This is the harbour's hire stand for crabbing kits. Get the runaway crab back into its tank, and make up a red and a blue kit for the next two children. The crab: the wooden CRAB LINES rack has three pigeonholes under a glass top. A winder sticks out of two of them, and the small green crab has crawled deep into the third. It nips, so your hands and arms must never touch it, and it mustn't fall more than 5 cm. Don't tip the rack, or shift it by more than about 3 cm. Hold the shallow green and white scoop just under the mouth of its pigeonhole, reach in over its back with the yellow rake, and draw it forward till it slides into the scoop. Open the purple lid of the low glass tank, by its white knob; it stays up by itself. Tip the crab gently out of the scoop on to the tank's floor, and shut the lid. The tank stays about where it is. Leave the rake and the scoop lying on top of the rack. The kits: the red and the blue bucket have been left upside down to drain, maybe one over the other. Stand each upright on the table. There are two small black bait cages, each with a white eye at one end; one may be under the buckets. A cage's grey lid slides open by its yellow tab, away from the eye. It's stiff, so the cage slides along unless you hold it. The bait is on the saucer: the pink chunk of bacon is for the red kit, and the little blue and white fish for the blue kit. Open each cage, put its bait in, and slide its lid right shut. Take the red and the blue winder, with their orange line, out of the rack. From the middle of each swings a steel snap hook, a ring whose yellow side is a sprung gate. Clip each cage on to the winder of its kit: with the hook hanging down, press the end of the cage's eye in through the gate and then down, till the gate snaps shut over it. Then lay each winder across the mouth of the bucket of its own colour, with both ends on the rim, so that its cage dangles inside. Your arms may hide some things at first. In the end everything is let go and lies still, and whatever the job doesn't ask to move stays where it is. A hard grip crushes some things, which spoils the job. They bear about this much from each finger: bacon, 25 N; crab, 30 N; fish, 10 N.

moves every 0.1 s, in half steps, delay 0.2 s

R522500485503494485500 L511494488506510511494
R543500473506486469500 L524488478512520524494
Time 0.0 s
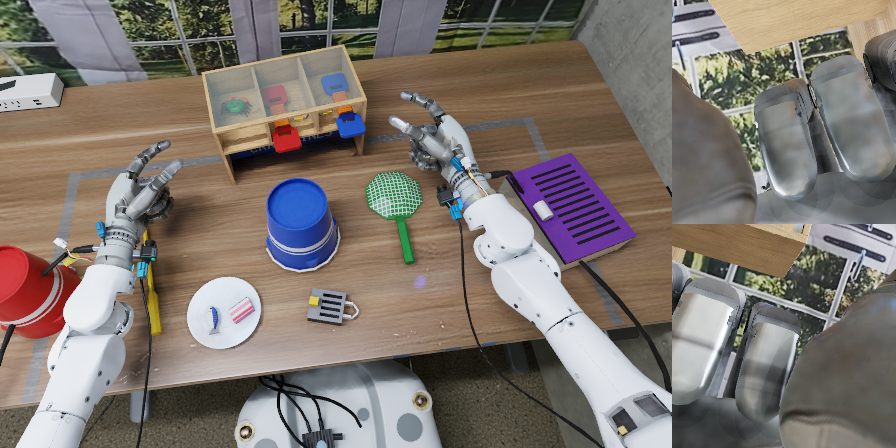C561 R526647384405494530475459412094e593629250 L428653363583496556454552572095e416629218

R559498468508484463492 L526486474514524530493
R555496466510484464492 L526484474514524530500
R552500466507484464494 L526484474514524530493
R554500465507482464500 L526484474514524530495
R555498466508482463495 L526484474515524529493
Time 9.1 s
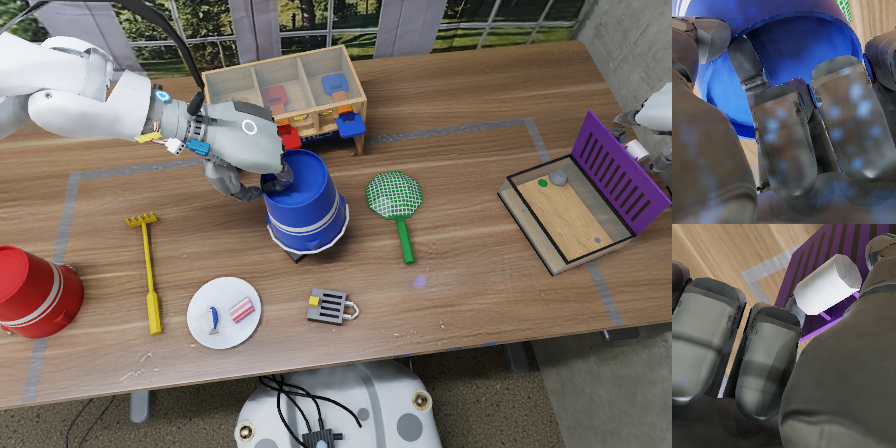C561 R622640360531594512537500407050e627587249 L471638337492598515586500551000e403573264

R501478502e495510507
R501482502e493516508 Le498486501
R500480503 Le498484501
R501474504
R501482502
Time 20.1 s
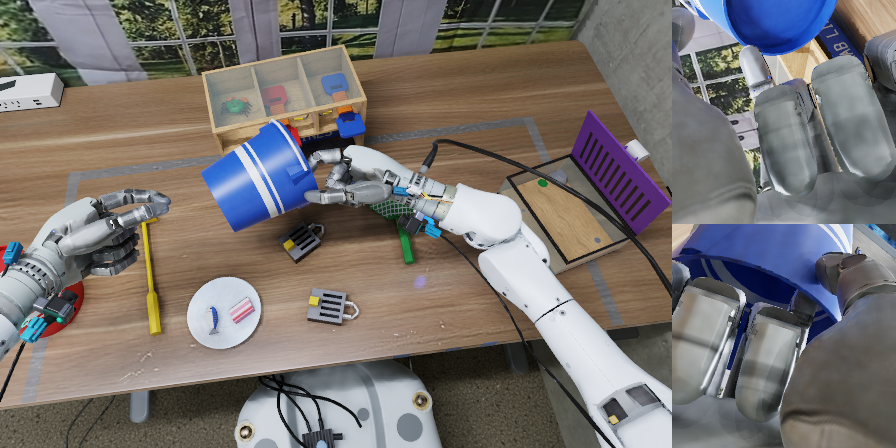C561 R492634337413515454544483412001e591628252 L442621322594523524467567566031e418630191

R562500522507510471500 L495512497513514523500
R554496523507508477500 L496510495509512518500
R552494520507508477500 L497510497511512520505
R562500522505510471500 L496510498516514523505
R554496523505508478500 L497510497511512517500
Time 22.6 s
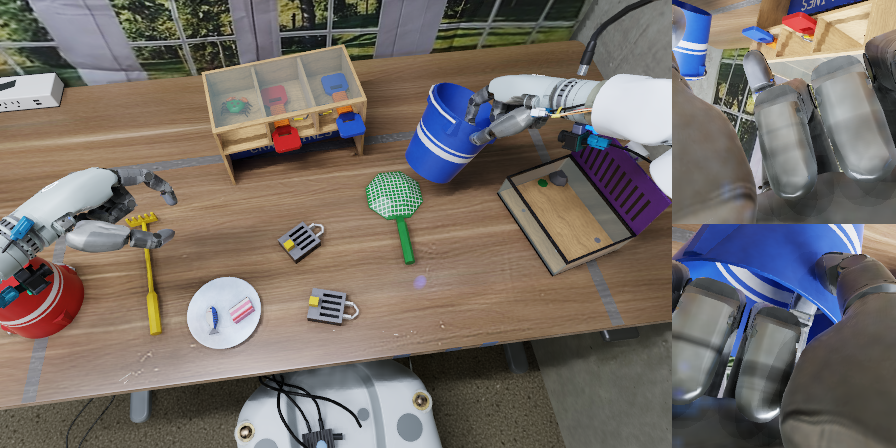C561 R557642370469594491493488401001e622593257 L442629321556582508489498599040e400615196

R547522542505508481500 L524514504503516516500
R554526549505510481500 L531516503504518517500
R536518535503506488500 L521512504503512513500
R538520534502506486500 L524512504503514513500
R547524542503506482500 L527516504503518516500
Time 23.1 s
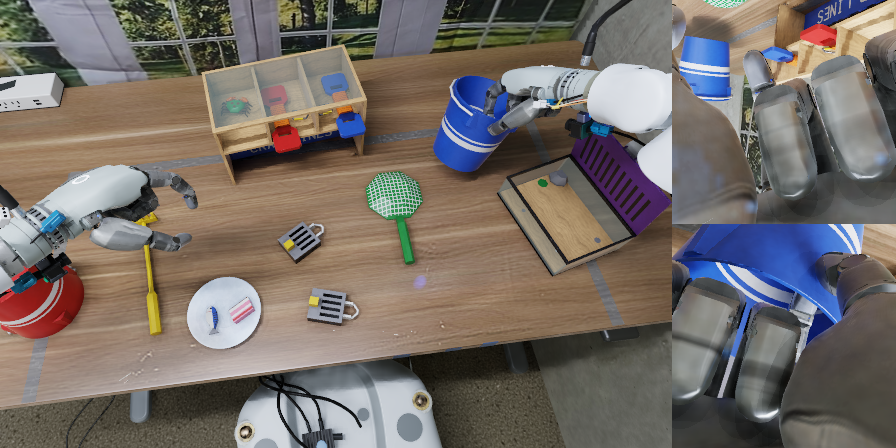C561 R567647379482598495486492401001e619594262 L448632322548588504501495600040e398614202

R554528549505508478500 L533518507502520519500
R534516529503506488500 L519512505502512512500
R528520526502504490500 L529514505503516516500
R538528534504504486500 L541524506504524525500
R530536525502506490500 L553526506507530528505
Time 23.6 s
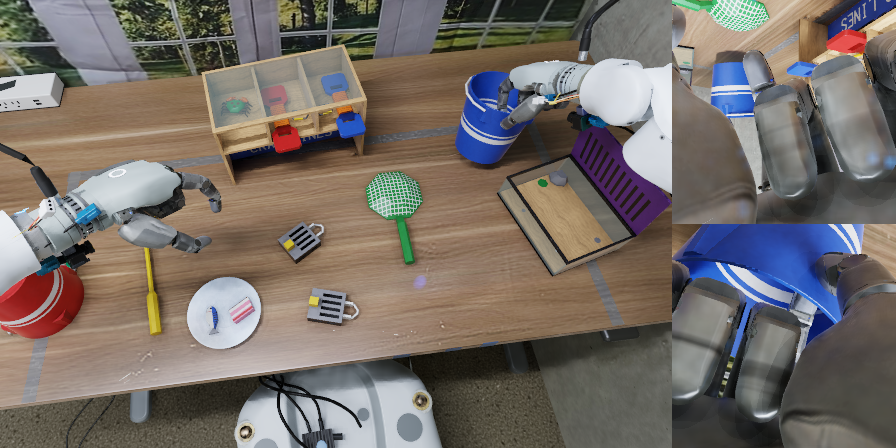C561 R575652387496600498482498402001e615595267 L454637322536593500514494599040e397613211

R514532512 L553524509507530528505
R508530504 L555526507504530527500
R510530502 L556524509504530527500
R507524499499500498534 L554524510506530526500
R507520497497502497534 L554524510507530528500
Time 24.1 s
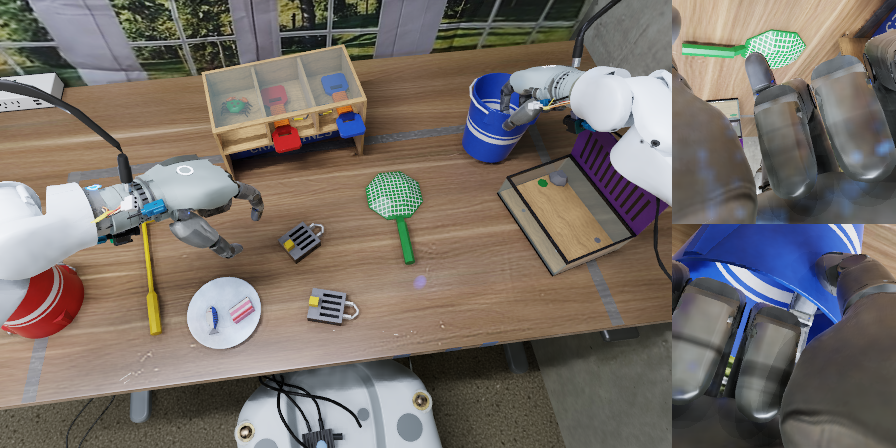C561 R578658391499600501480501402001e613597269 L467644323512599498540497591044e399612224

R507510497499502498522 L533514507504518517500
R504502499 L514500502502506506500
R506478501 L497500503
R507456502 L496500501
R505446503 L496500501
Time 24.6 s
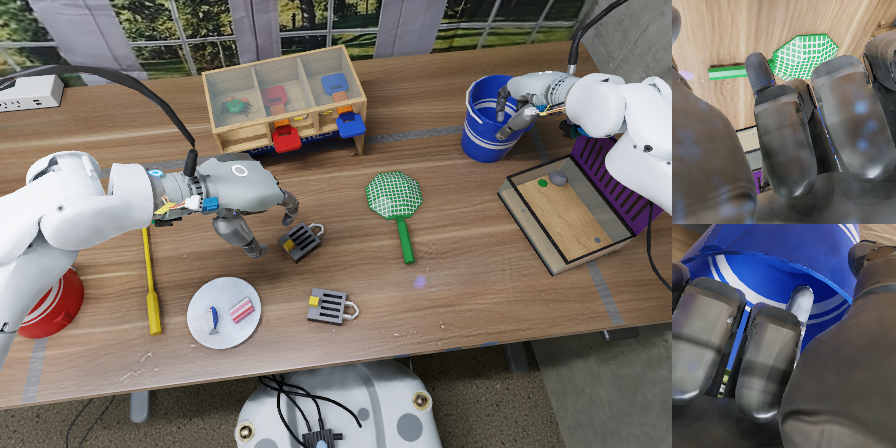C561 R579661390500600499480499402032e613597269 L474647324501600500552499585044e402612234

R503466503
R503476503
R503476500
R504472502
R504476502
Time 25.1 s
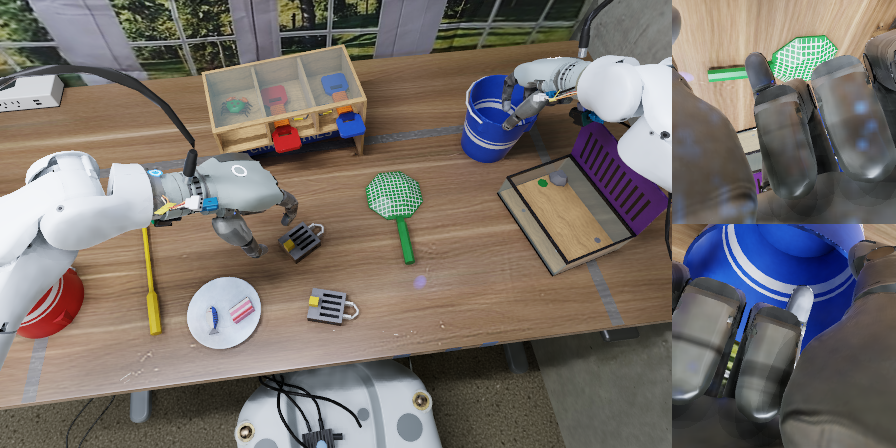C561 R579652390500600499480499402032e614595269 L474647325500600500552500585044e402611234

R503482503
R503482503
R504480502
R504480502
R504486502
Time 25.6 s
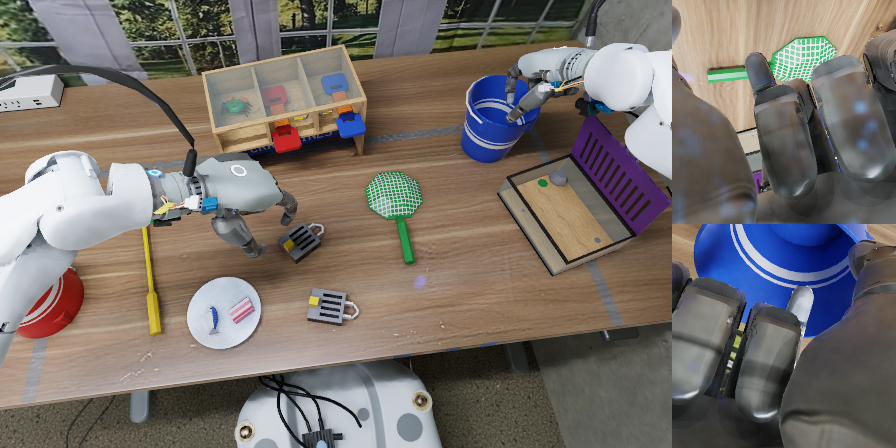C561 R579648390500600499480499402032e615593269 L474647325500600500552500586044e402611234

R504494502
R504498502
R504498502
R504498502
R504500499
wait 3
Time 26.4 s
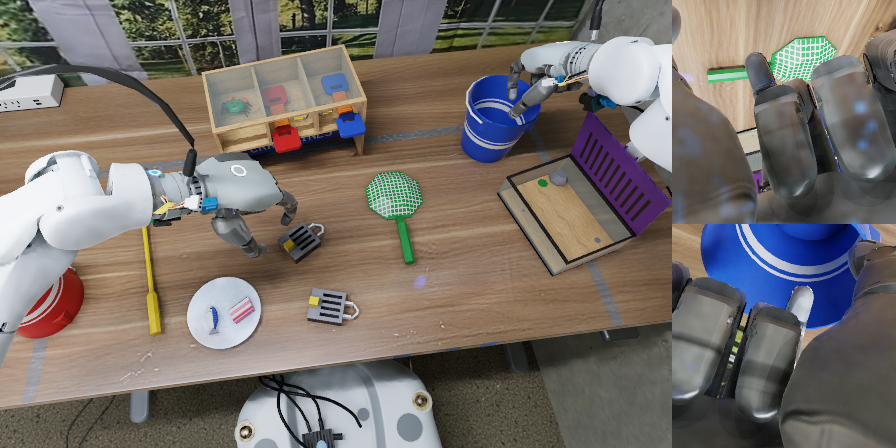C561 R579646391500600500480500402032e615592269 L474647325500600500552500586044e402612234

hold
R487488490490502510500 L527512504507512505500
R474476480481504518500 L554524510516522510500
R478474489486504514500 L556520506512520506500
R477472488485504517500 L558522505512520506500
R471472480479506522500 L560526511516522510500
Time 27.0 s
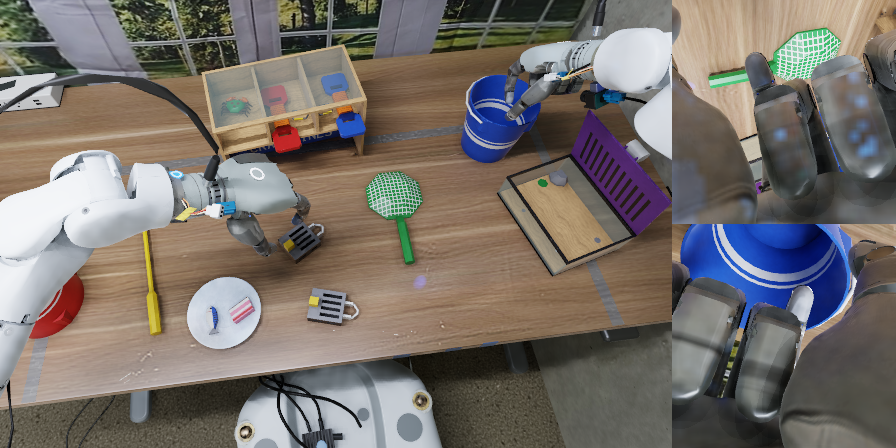C561 R576643388492599491478489403032e614592271 L481650326496600508561496580044e405613238

R479474486484504515500 L557520503511520507500
R478472489486504514500 L558520505513520507500
R472474481479506519500 L561526512516524510500
R477476488485504517500 L558520502511520507500
R480474488485504517505 L555520505512520508500
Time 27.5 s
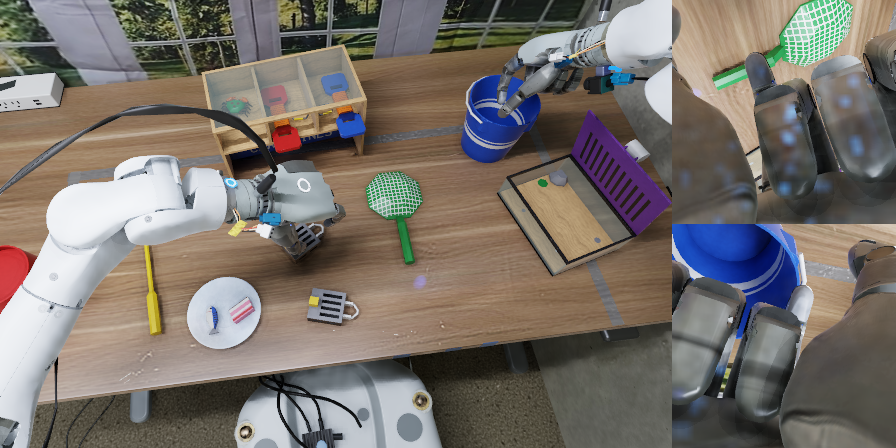C561 R569638382476593474478468408032e612590274 L493656329489597523574492567044e412614244

R474472480479506519505 L562526510516524510500
R476478486484504515500 L557520501512520506500
R477476488485504517500e499478511 L555522502511520507500
R472474478481506521500e500474513 L560528508516524510500
R483480485484504513500 L558520502512520508500
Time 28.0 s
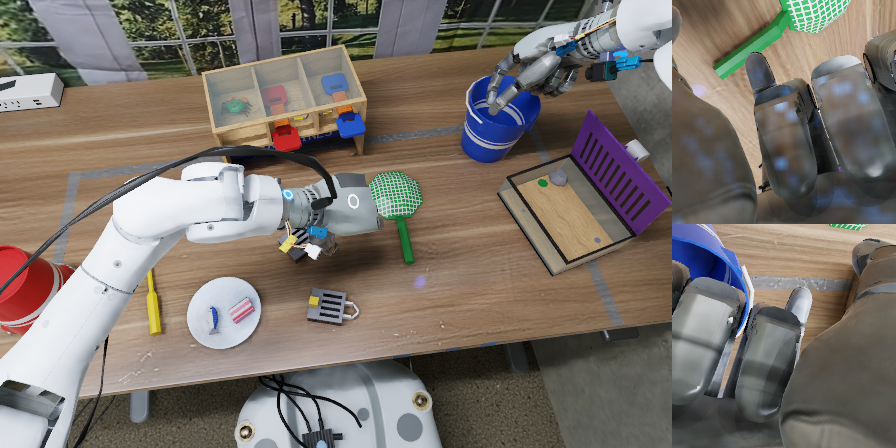C561 R562632378460584462482452414035e609588278 L504661332486592537584491553044e420615251

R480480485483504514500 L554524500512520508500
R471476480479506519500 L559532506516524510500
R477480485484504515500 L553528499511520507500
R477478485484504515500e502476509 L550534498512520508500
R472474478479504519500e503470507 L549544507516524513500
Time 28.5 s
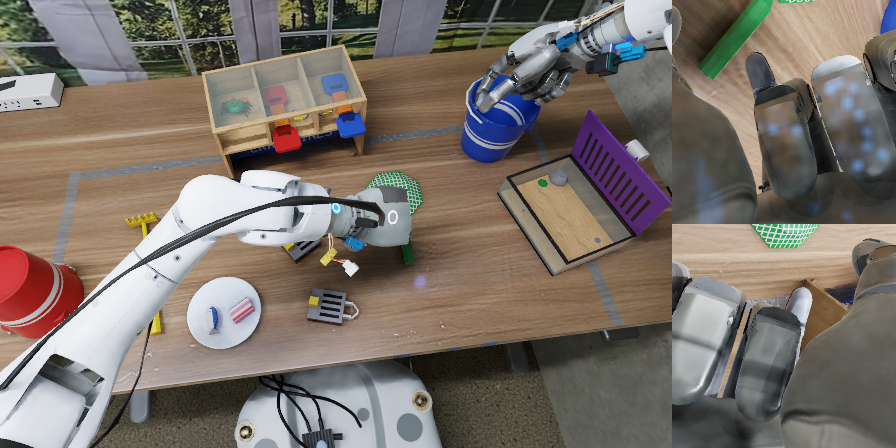C561 R557627373448570451486437424035e608584281 L518667334487585551593493535044e427614257

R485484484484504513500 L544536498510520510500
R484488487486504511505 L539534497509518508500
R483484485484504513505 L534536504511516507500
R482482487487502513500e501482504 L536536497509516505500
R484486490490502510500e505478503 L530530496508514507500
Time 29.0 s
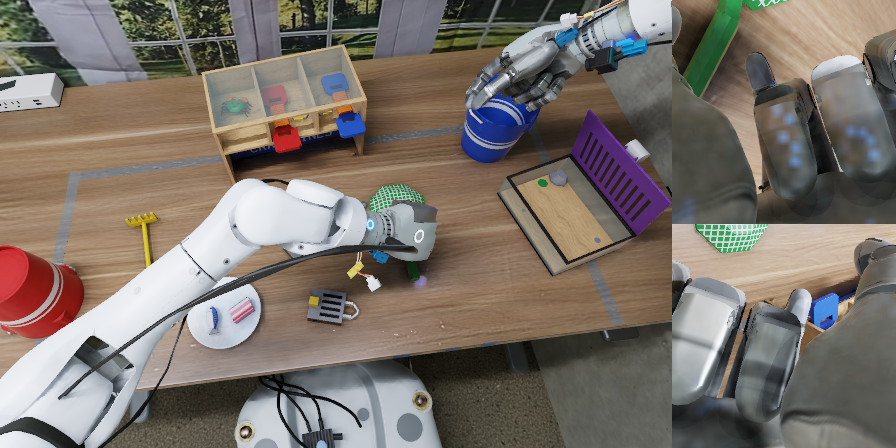C561 R551622368437554444493425435039e608581282 L527675336489577563598498519044e433612262

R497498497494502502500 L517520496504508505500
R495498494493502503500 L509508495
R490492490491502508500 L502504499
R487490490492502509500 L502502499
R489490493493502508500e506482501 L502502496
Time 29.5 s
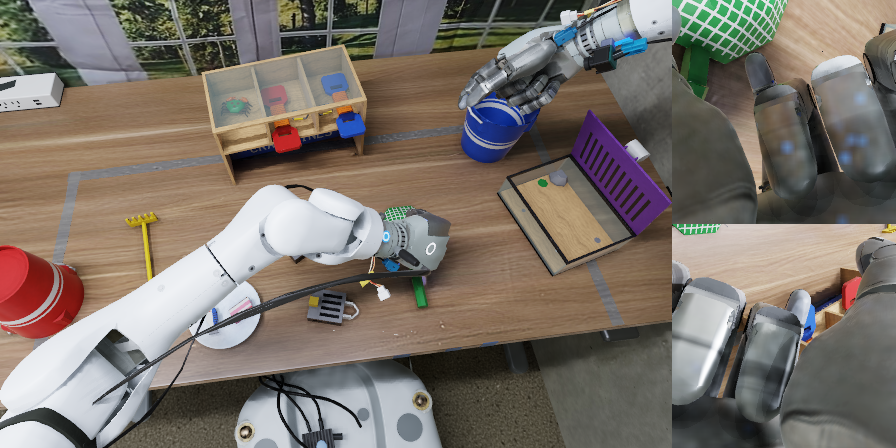C561 R548620366433545441498420440039e608578283 L531679336491574567599500514044e436611263

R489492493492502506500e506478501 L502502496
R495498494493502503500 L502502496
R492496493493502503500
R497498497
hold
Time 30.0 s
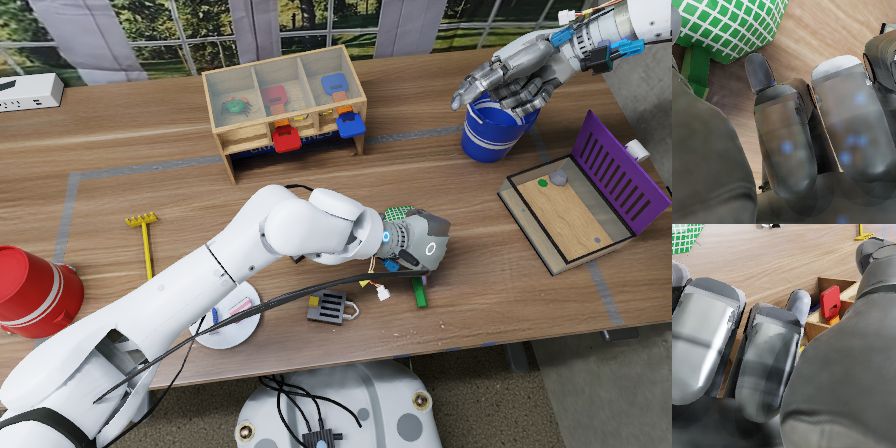C561 R546617364429537440502416446039e609576283 L531679336491574566599500514044e436611263

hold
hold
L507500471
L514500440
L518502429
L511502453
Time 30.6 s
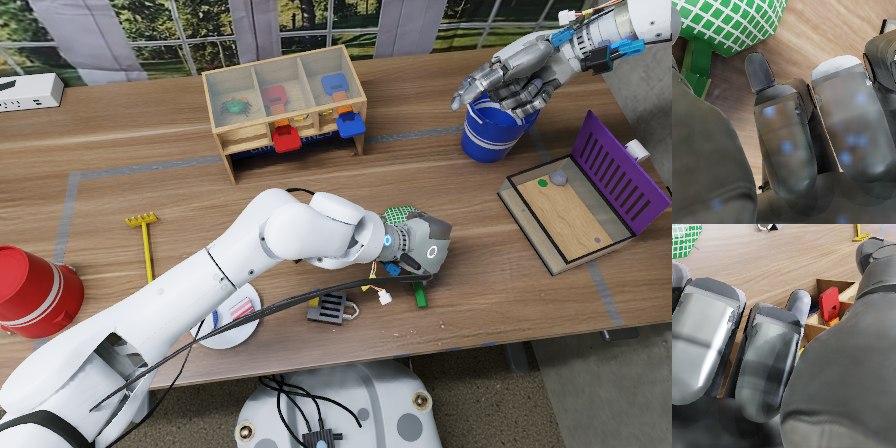C561 R546617364429537440502416446039e609576283 L532679331491574566599500514044e435613261

L507500464
L505498468
L508500465
L506500472500498500500
L502500478
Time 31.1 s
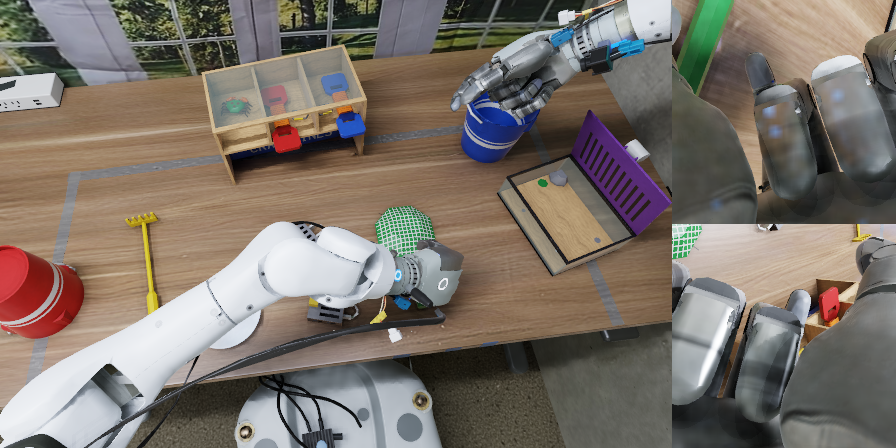C561 R546617364429537440502416446039e609576283 L535679320491574566599500513044e433617256

L503500482
L502500486
L501500489
L502500486
L502500486
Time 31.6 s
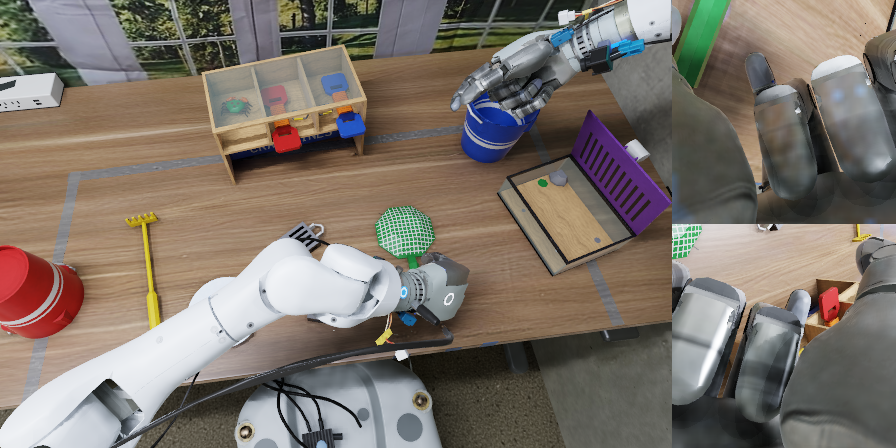C561 R546617364429537440502416446039e609576283 L536679316491574566599500514044e433620253

L499500493
hold
hold
hold
R499500498495500507500 L504518505
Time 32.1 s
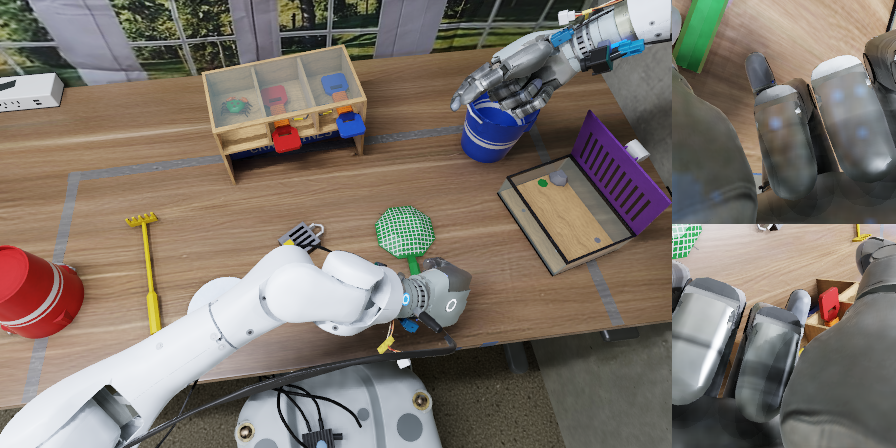C561 R546617364429537440502416446039e608576283 L536679314491574566599500514044e433620252

R497500497490502510500 L509532508
R499502498487504513500 L507538502
R500504497486504511500 L503532497
R500504497486504511500e493492508 L500530497
R500502497487504513500e493490508 L500530497
R506506501488504510500 L500520497499502498460
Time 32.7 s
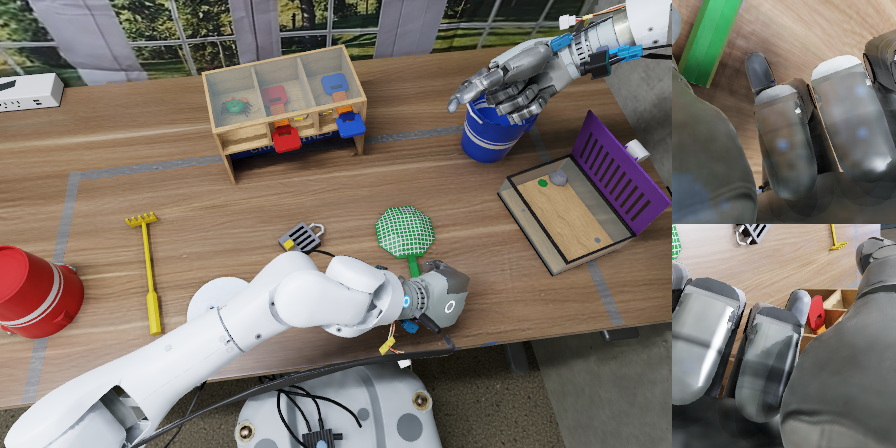C561 R544616362425522438511411455039e606577285 L537686315491574567599500514044e434621252

R504506499486504511500 L500510497499502498460
R499502498486504511500 L498504501500500500482
R500504497486504511500 L497504503500500503488
R500504497486504511500 L497502503500500503488
R500506497486504511500e489494509 L497502503500500500488
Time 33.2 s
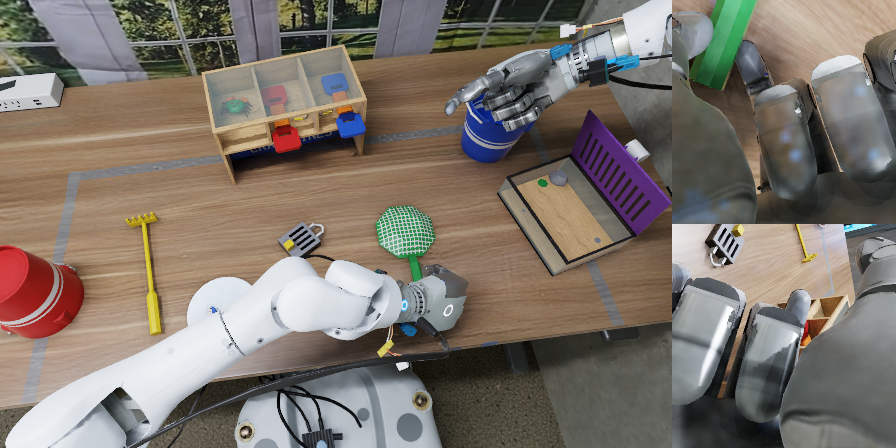C561 R544616362422507438519408465039e604577287 L538688315492574566599499513015e434621252

R499506496486504511500e492490509 L489474499
R502512496488504507500 L480444498
R503512497491502505500 L487442503
R489508493491502508500 L482438512508498494490
R484516490488502507500 L465438508510496490490
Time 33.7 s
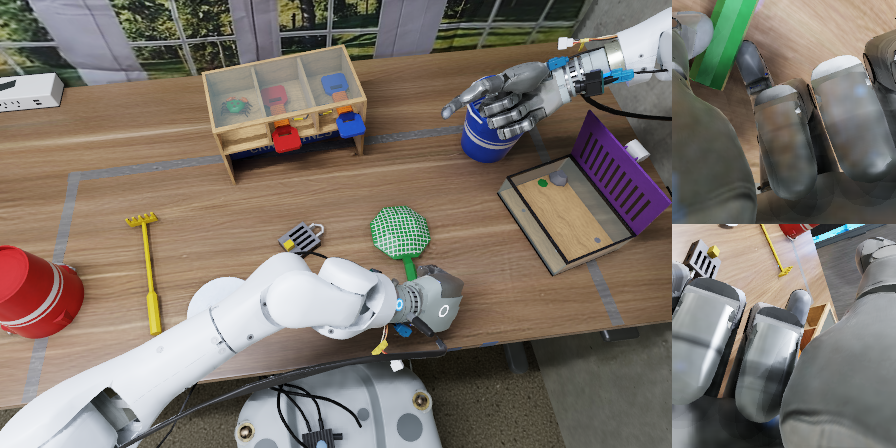C561 R543617361420492441529408474039e602577288 L534682314491575566599499513015e430620251

R484516490489502506500 L467446506507496489490
R477516488491502508500 L464452506509494485490
R470516485490502510500 L454450506512494480490
R468518482488502510500 L444452507514492479490
R464522480488502510500 L444452507514492479490
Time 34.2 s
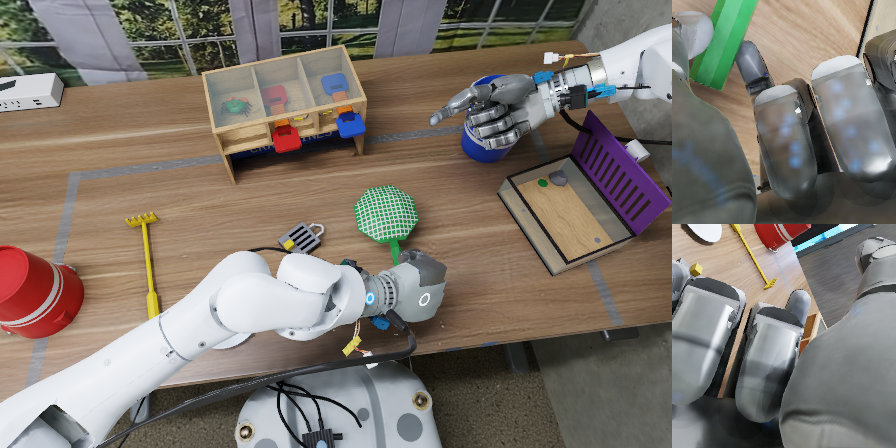C561 R538619359420481443535408481039e601580288 L524671316496570571598488517015e418618244

R454522478488502510500 L445450505515492477490
R452526475488502510500 L444454507515492477490
R446528471487502513500 L443454505515492477490
R441530471486502514500 L443452505515492477490
R442532469486502511500e495524494 L448454506514492479490
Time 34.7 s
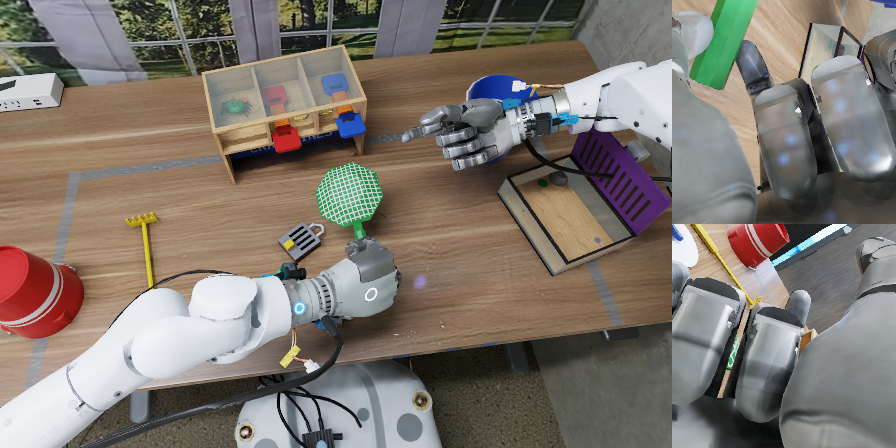C561 R527624354421467448544411490039e601586286 L509660318503561579592468521015e402614229

R443530471486502511500e494524492 L453454505514492479490
R441538468486500508500 L455452505515492477490
R445534470488500510500 L461458506515492480490
R443528471489502512500 L461454506515492477490
R442528472488504510500 L459444507519490472490
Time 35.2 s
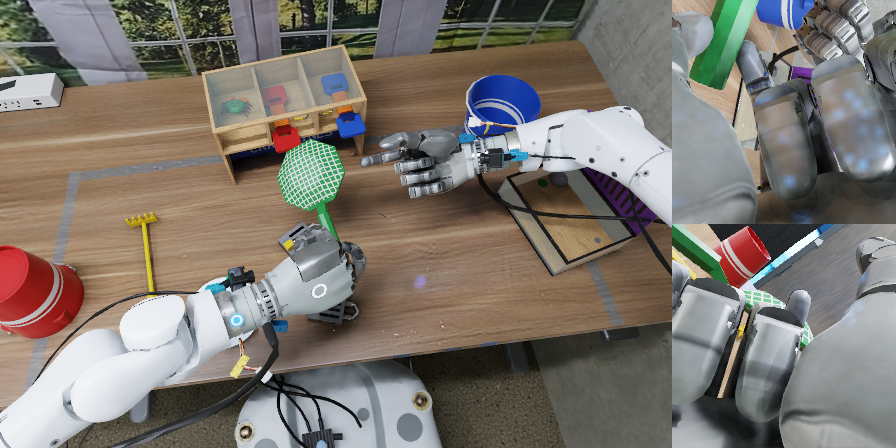C561 R512631347425453454553415499039e600593284 L497649320506549587583449523015e394608215

R460520476492500506500 L471466505513492482490
R471514480495500504500 L478468505512492480490
R472510487495502504500 L477452506516492475490
R476510486 L479462506512492483490
R484506490 L484472505510494484490
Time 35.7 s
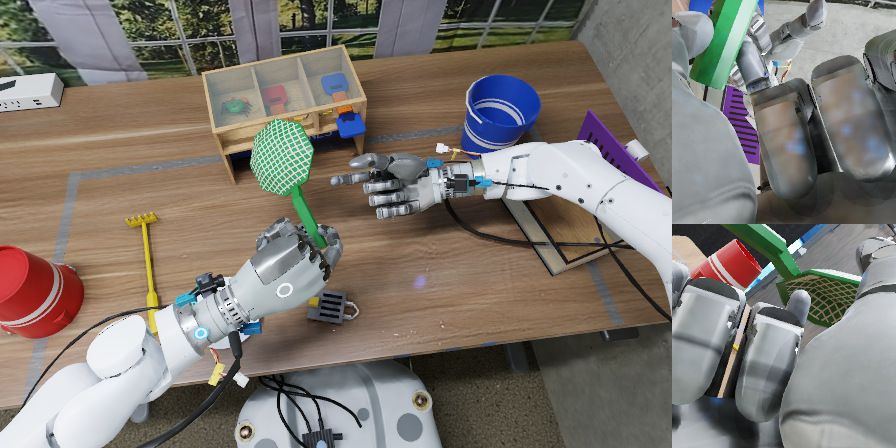C561 R502635343426446459558419504039e598599282 L490638322509535593569431520015e393607207

R489502493 L484466505512494483490
R488502492 L484466505512492483490
R492502493 L488474504509494485490
R489504493 L496484501504498492490
R487504493 L498492501
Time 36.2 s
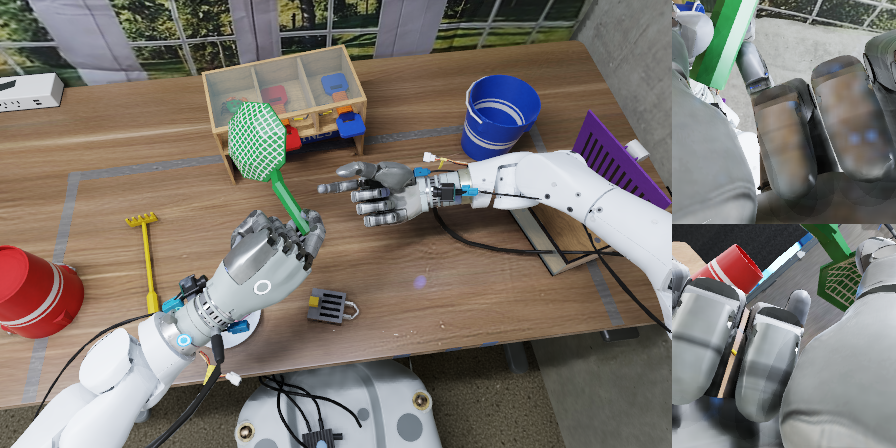C561 R498636341427445460558419505040e597601281 L486631323507526596559421517015e394609204

R487504490 L501494502
R485502491 L501494502
R485502491 L501492502
R487502493 L501492502
R489502493 L503494500
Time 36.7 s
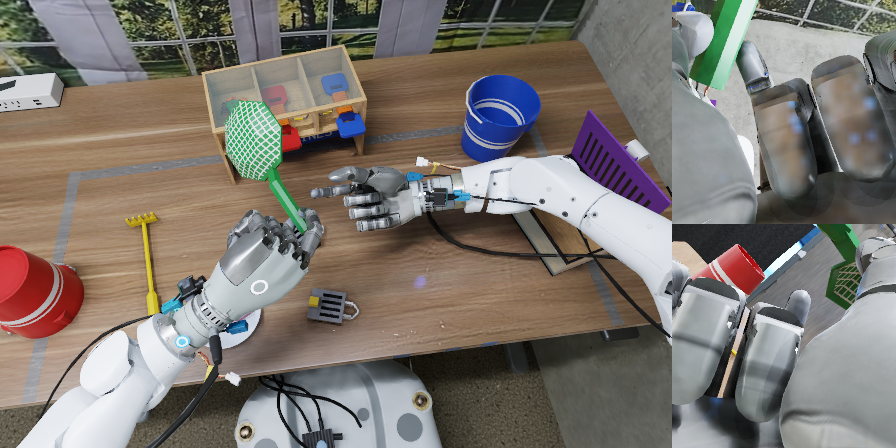C561 R495637339427445460558419504040e597602280 L485631323507526596558421517015e395610203

R495500497 L502496499
hold
hold
hold
hold
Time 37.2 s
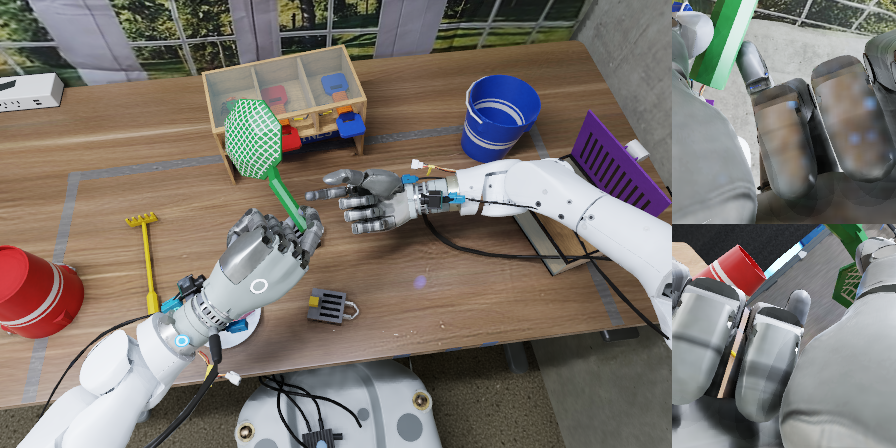C561 R494637338427445460558419505040e597602280 L486630323507526596558420517015e395610203

R482490491501498502500
R466478483500496503500
R458470480500494503500
R458472480498494501500
R463472483
R468474482500496503500
R475478484
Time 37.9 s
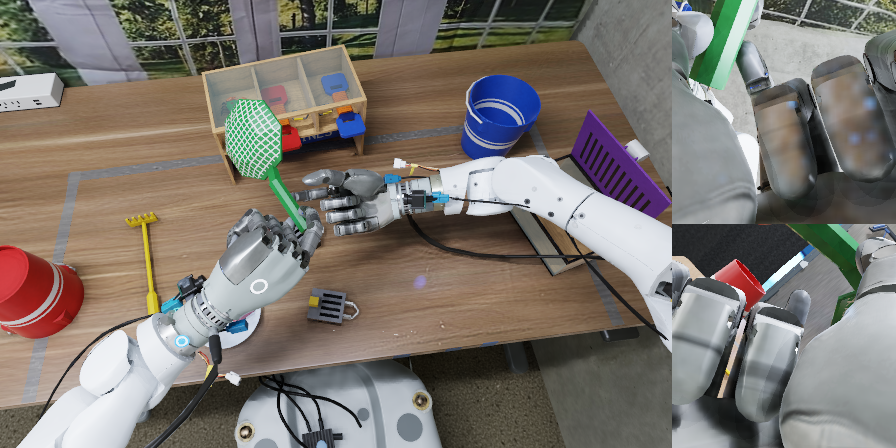C561 R485632334429444458559420507040e596602281 L486630323507526596558420517015e395610203

R476482486
R485488491500500500460
R496496495500500500460
R503500500499500498488
R502502499500500500488
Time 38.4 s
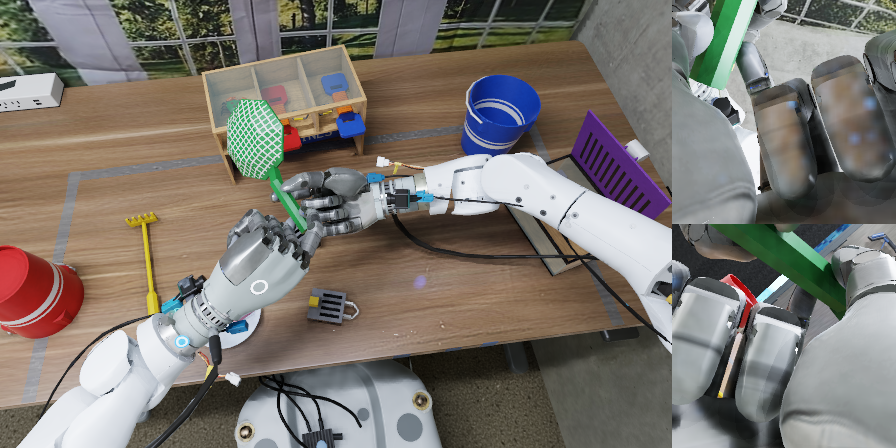C561 R480628332430443457560420508015e596602281 L486630323508526596558420516015e395610203

R502502499502500499488
L500500503500500500528
L500500503500500500528
L498500501500500500519
hold
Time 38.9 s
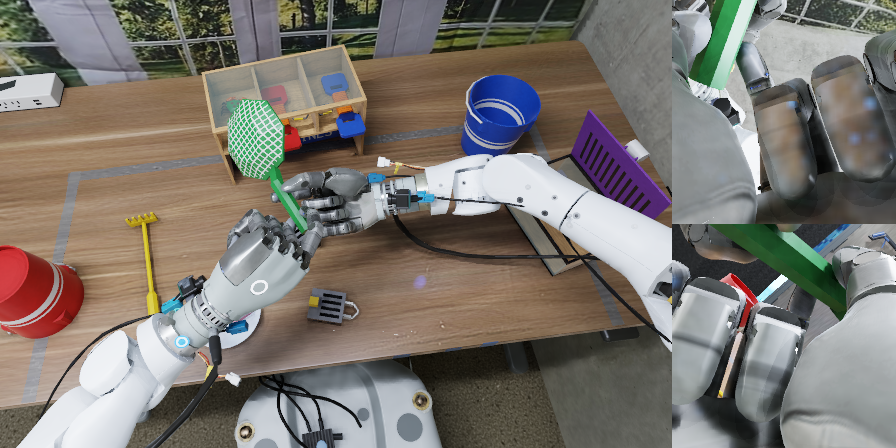C561 R480628332429444457559420507016e596602281 L486630323508525596558420516035e394610203

hold
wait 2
L499494473
L496486444
L475502440493502508500
L454520452487502516500
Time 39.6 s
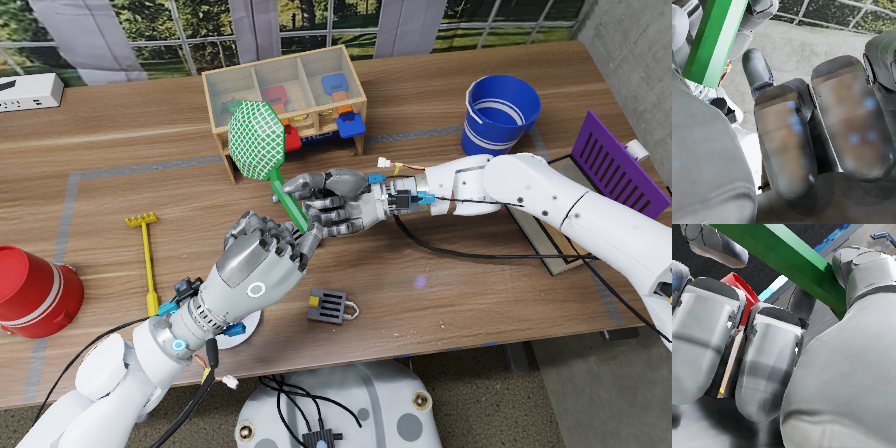C561 R480628332430444457559420507016e596602281 L485628319507525597558420516037e392606201

L463516476492500512500
R507506499515504496490 L470516488493502511500
R513512497529506492490 L461524493490502513500
R516514495537508491490 L449528494488502517500e485448494
R512510490538508493490 L450530492488502517500e489450493
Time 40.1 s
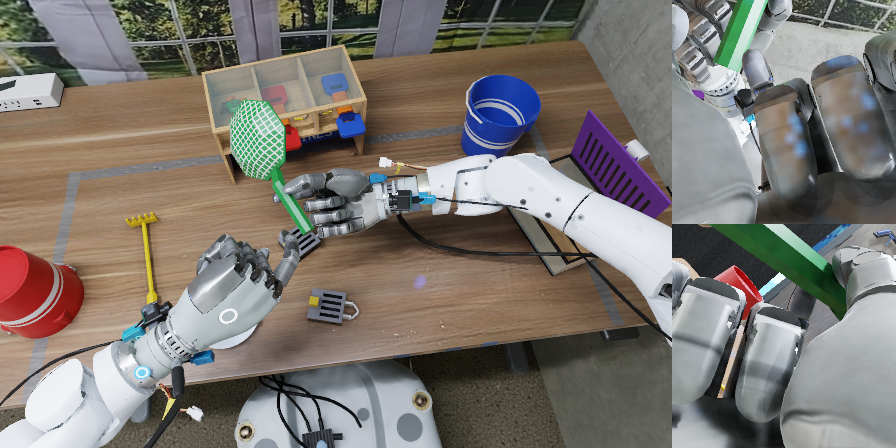C561 R482630332427451453557418498016e599601279 L474633313505534594566429522037e386591198

R512512490537508491490 L448530493487502516505
R512512490535508492490 L447532494487504516505
R514512492535506492490 L447532494488504517500
R515512490537506491490 L445532495488502517500
R514512492537508491490 L445530495490500516500
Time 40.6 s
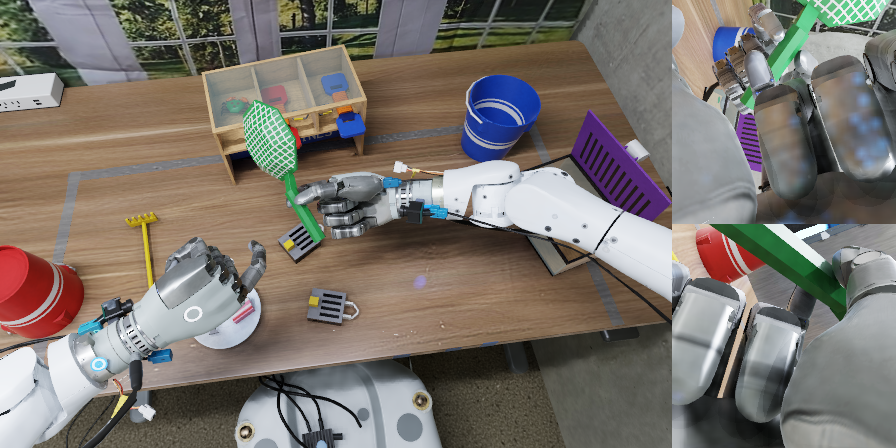C561 R486633331420474446549419467016e608600273 L462640312502544590576441527041e383580197

R512512490537508491490 L447530494488502514500e504498479
R511514488535508492490 L447530494487502516500e504508479
R512512490535508492490 L443528497488500517500
R514514489537508491490 L446526500490500516500
R515514490537508491490 L448530496488502514500
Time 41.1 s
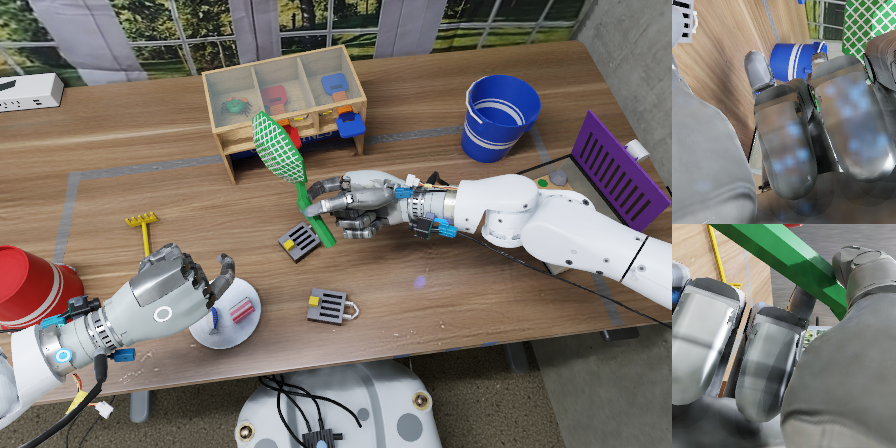C561 R489637329414499448538431438016e614598266 L448648311496553585584456532041e384579193

R514514492535506492490 L448532496488502514505e503518495
R512514490535506492490 L448534496488502514505e503524495
R514512492535508490490e516502472 L457524501492500512500
R514512492534506488490e514502473 L464520503493500511500
R512504496534506488490 L469524499493502511500e501516504
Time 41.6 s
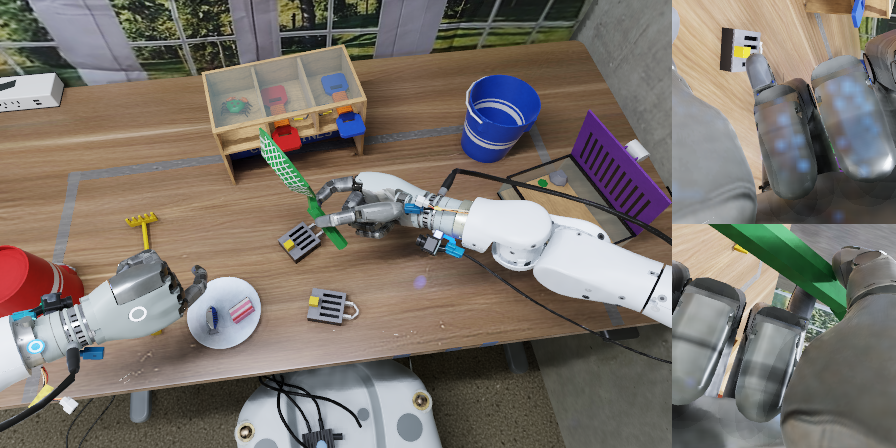C561 R493641328412523458528453416016e618597261 L436655310490560579589470534045e384580193

R512500498534506488490 L468528498492502509500e503526500
R509498498534504485490 L472524500493500508500
R509496498532502482490 L471520503495500509500
R508492501531502481490 L473524498493502508500
R508490504532502479490 L475524497493502508500e506534501
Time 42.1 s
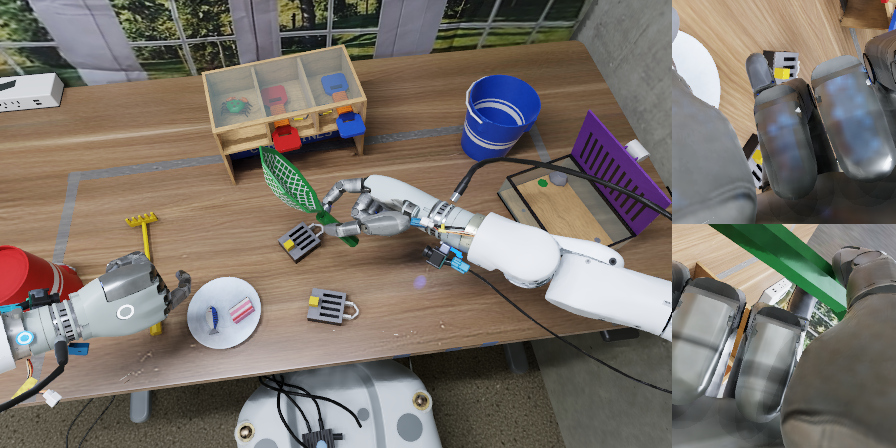C561 R496642328416546472519477405016e622594257 L428661310485563576591479535045e384583194

R505486506532502479490 L478524498493502508500e509548495
R505484506532502479490 L483516501495500504500
R504484505532500479490 L481512505497500505500
R504484505531500478490e507494489 L479522499495500507500e507528502
R505484506531502478490e506498488 L478524498495500507500e510536502
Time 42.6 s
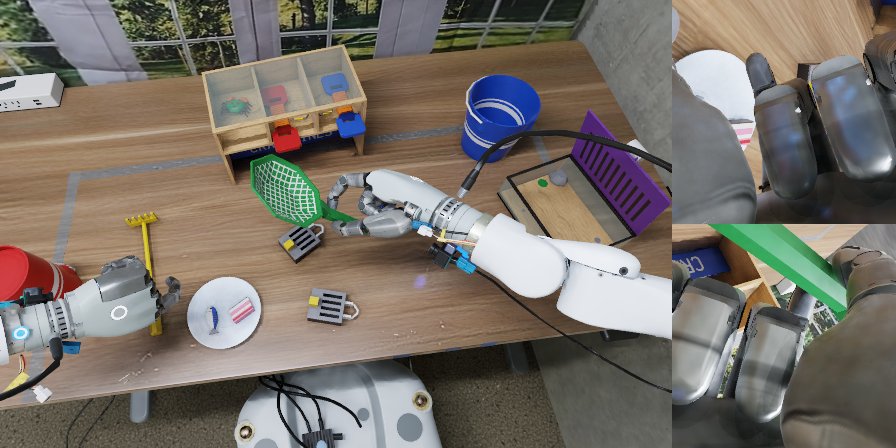C561 R499641329427567489516501401016e624589255 L422666310482566573593487535045e385588196

R507484505532502479490 L483518501495500504500
R505486503531502478490 L484514503
R505488503531502478490 L486518498497502505500
R504486502531500478490 L485520497497500505500e508524504
R505488503531500478490 L486518498495500504500e508528504
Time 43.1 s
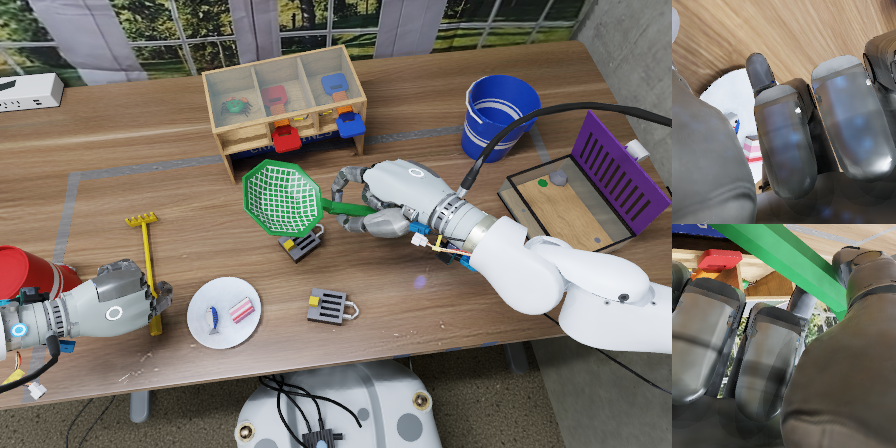C561 R501638331442581512517526405016e625588254 L417671310479568571593493535045e386592197

R505488503531502478490 L490516500497500503500
R505490503529502479490e497522490 L487514503498502504500
R503492500529502479490e494526489 L489518499495502504500
R506492501526502482490 L489518499
R502496499516500487490 L493510498
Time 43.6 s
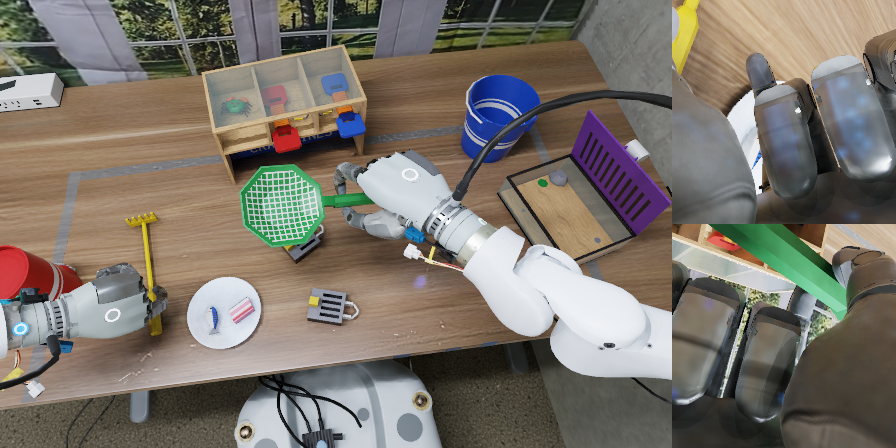C561 R503635333460584536523548415016e625590253 L413676309477569569594497535045e387595198

R503498500517500486490 L497512497498500501500
R505492506525502483490 L500516497e506516501
R503496500517502489490 L500514497e507516499
R502498499517502486490e494524489 L502512499
R505494503523502481490e493528488 L498512501
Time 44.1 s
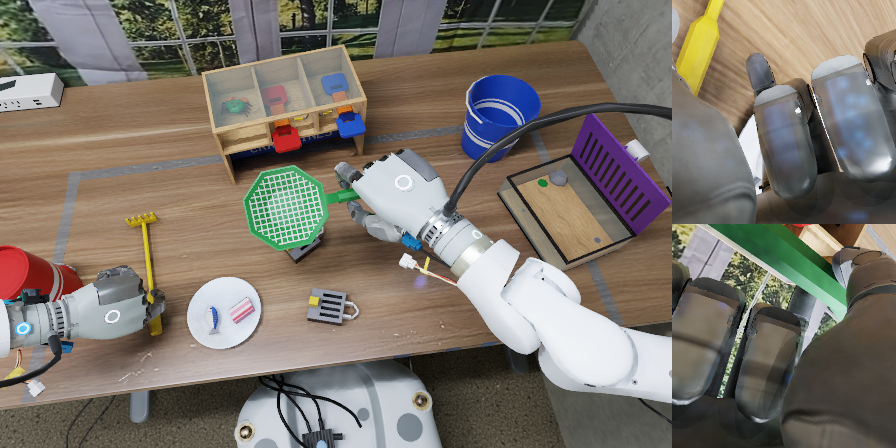C561 R504633334471581551530558425016e624594252 L412679309476570568594499535045e388596199

R504498502517502489490 L500510500
R504504502506502495490 L503506497
L504502499
hold
hold
